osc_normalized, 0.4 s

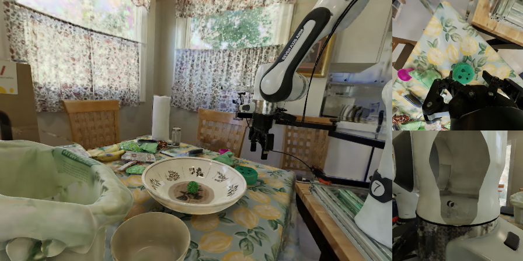R 274 -285 106, -3 -1 -100, -31 95 0, 88. Camera 424 465 346, 14 -97 -22, -98 -16 8

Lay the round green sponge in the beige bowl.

[-0.039, -0.043, -0.298, 0.000, -0.004, -0.002, -1.00]
